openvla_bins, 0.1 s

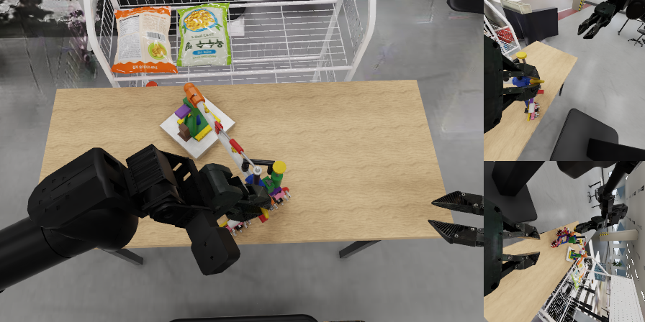R 336 91 628, -80 -11 58, 37 -86 35, 30. L 36 84 659, 60 23 77, -69 64 34, 8. Camera 846, 0 -38 -92

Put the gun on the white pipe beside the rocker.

128 128 128 128 128 128 83 129 127 127 120 116 133 0
